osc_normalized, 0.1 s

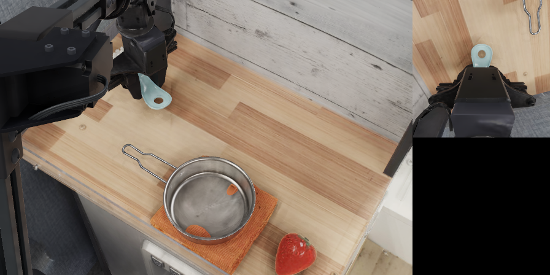R 327 152 38, -4 -3 -100, -96 28 3, 22. Camera 21 -144 596, 43 29 -85, 56 -83 0

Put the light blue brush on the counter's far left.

[0.001, 0.010, -0.029, 0.011, -0.006, 0.003, 1.00]
